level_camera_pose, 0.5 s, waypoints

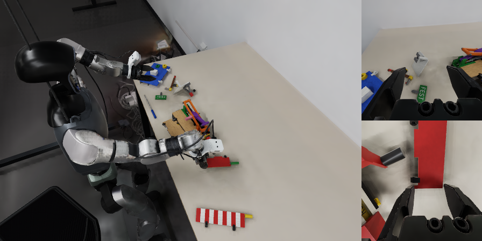R 90 769 429, 30 95 1, 11 -2 -99, 43. L -124 626 794, 93 32 19, 20 1 -98, 63. Camera 792, 0 77 64, 100 0 0
R523692357530595501511498401043 L469656449593532519520501402063

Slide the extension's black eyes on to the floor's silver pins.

R524690358534594503509499400000 L469656449593532519520501402062
